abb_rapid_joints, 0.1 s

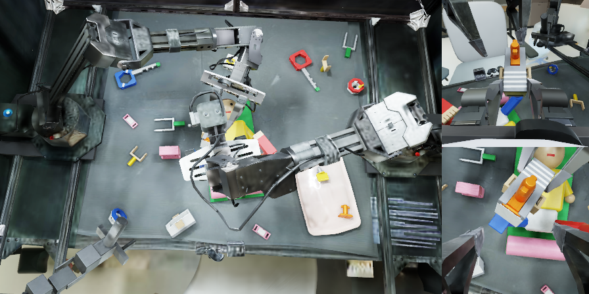R joints 22 35 -48 -30 103 89, -107 41 233, 47 15 -87, 30 -95 0, 69. L joints 18 40 -27 -59 117 -62, -36 36 199, -89 31 -33, 33 94 -1, 31. Camera -292 25 909, 28 0 -96, 5 -100 1
T_ROB_R: MoveAbsJ [22.4,35.0,-47.9,-30.5,103.3,89.2], vmax, fine, tool0;
T_ROB_R: g_MoveTo 69.5;
T_ROB_L: MoveAbsJ [17.9,40.0,-26.9,-59.1,116.8,-61.9], vmax, fine, tool0;
T_ROB_L: g_MoveTo 31.0;

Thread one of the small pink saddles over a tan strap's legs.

T_ROB_R: MoveAbsJ [22.6,35.1,-47.8,-30.5,103.6,89.3], vmax, fine, tool0;
T_ROB_R: g_MoveTo 70.6;
T_ROB_L: MoveAbsJ [18.1,39.5,-25.8,-58.5,116.5,-60.8], vmax, fine, tool0;
T_ROB_L: g_MoveTo 0.0;
